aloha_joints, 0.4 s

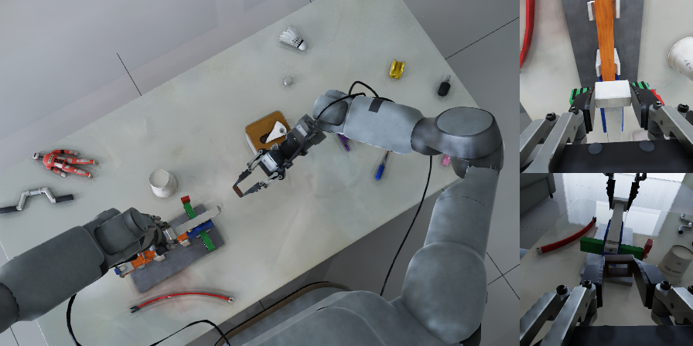R joints -9 42 -66 66 50 38 -57, 393 -80 172, -11 92 -38, 98 16 11, 31. L joints -41 -58 117 -106 114 -24 -12, 376 118 153, 1 -26 -97, 100 4 1, 34. Camera 143 0 1365, 21 -12 -97, -48 -88 0
[-0.717, -1.005, 2.035, -1.843, 1.984, -0.420, -0.217, 0.34, -0.154, 0.727, -1.156, 1.158, 0.874, 0.660, -0.992, 0.31]

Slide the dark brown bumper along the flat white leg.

[-0.717, -1.005, 2.035, -1.843, 1.984, -0.420, -0.217, 0.00, -0.263, 0.725, -1.090, 1.143, 0.966, 0.658, -1.005, 0.00]
